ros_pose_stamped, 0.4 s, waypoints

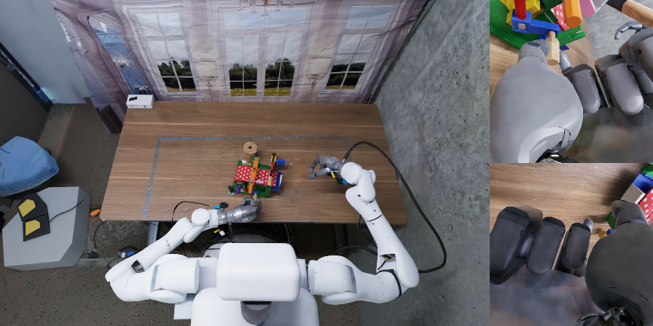R 473 -269 181, -21 39 -90, -86 37 36, 31, tips -66 -140 233, -63 -180 234, -26 -135 139, -12 -143 129, 5 -151 122. L 391 -19 94, 93 -28 -23, -22 -94 27, 14, tips -65 157 216, -65 179 216, -32 147 125, -13 153 117, 9 153 118. Camera -107 31 1335, 48 0 -88, 1 -100 1
right_pose: {position: {x: 0.4731, y: -0.2686, z: 0.1812}, orientation: {x: -0.514, y: 0.827, z: 0.227, w: 0.013}}
right_gripper: {position: 0.0307}
right_thumb: {thumb_x: -0.0661, thumb_y: -0.1405, thumb_z: 0.2334}
right_index: {index_x: -0.0629, index_y: -0.1798, index_z: 0.2335}
right_middle: {middle_x: -0.0260, middle_y: -0.1348, middle_z: 0.1388}
right_ring: {ring_x: -0.0117, ring_y: -0.1435, ring_z: 0.1288}
right_little: {little_x: 0.0054, little_y: -0.1509, little_z: 0.1224}
left_pose: {position: {x: 0.3905, y: -0.0185, z: 0.0939}, orientation: {x: 0.785, y: -0.005, z: 0.594, w: 0.175}}
left_gripper: {position: 0.0137}
left_thumb: {thumb_x: -0.0648, thumb_y: 0.1567, thumb_z: 0.2162}
left_index: {index_x: -0.0653, index_y: 0.1790, index_z: 0.2164}
left_middle: {middle_x: -0.0316, middle_y: 0.1468, middle_z: 0.1249}
left_ring: {ring_x: -0.0130, ring_y: 0.1533, ring_z: 0.1169}
left_little: {little_x: 0.0087, little_y: 0.1527, little_z: 0.1184}

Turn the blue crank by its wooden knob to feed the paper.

right_gripper: {position: 0.0301}
right_thumb: {thumb_x: -0.0662, thumb_y: -0.1404, thumb_z: 0.2334}
right_index: {index_x: -0.0630, index_y: -0.1798, index_z: 0.2336}
right_ring: {ring_x: -0.0118, ring_y: -0.1436, ring_z: 0.1287}
left_pose: {position: {x: 0.3896, y: -0.0218, z: 0.0656}, orientation: {x: 0.791, y: 0.001, z: 0.587, w: 0.169}}
left_gripper: {position: 0.0000}
left_middle: {middle_x: -0.0316, middle_y: 0.1469, middle_z: 0.1248}
